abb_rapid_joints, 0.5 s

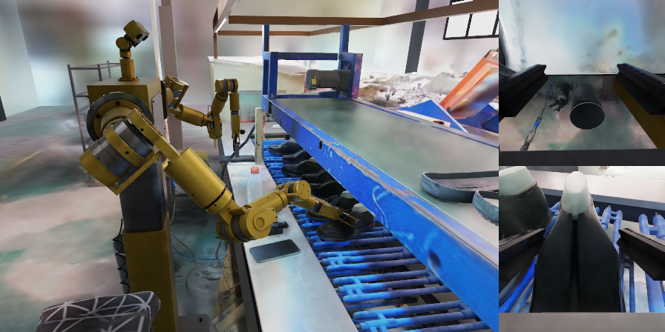R joints -52 74 59 -66 3 36 30, 755 -130 30, 84 28 -47, 31 -95 -1, 91. L joints 33 48 -63 -114 -77 134 -68, 356 486 111, 2 -1 -100, 1 -100 1, 90. Camera 204 -1148 644, 13 93 -34, 99 -14 0
T_ROB_R: MoveAbsJ [-52.5,74.1,58.5,-65.9,3.2,36.2,30.3], vmax, fine, tool0;
T_ROB_R: g_MoveTo 91.0;
T_ROB_L: MoveAbsJ [33.1,48.5,-62.5,-113.9,-76.8,134.4,-68.5], vmax, fine, tool0;
T_ROB_L: g_MoveTo 90.5;

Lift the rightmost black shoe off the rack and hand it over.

T_ROB_R: MoveAbsJ [-51.2,75.6,58.0,-60.8,2.5,33.6,30.4], vmax, fine, tool0;
